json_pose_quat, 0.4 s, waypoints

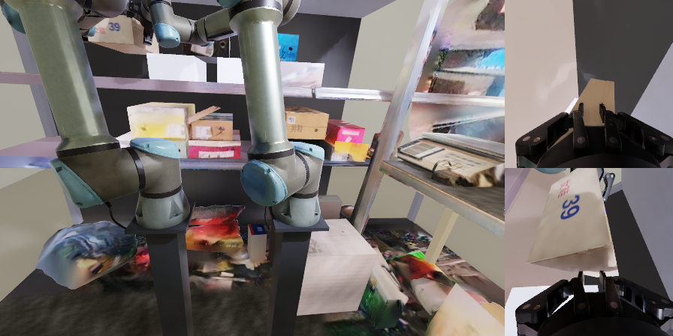R 514 372 168, 82 46 -34, 40 -3 92, 38. L 533 569 173, 84 -47 -26, 31 3 95, 37. Camera -565 -1 -2, 93 -10 -36, -8 -100 5
{"right": {"position": [0.514, 0.372, 0.168], "rotation": [0.231, 0.490, 0.655, 0.526], "gripper": 0.038}, "left": {"position": [0.533, 0.569, 0.173], "rotation": [0.549, 0.648, 0.460, 0.260], "gripper": 0.037}}

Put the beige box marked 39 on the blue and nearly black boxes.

{"right": {"position": [0.505, 0.353, 0.186], "rotation": [0.222, 0.478, 0.660, 0.536]}, "left": {"position": [0.526, 0.542, 0.193], "rotation": [0.554, 0.650, 0.452, 0.258], "gripper": 0.038}}
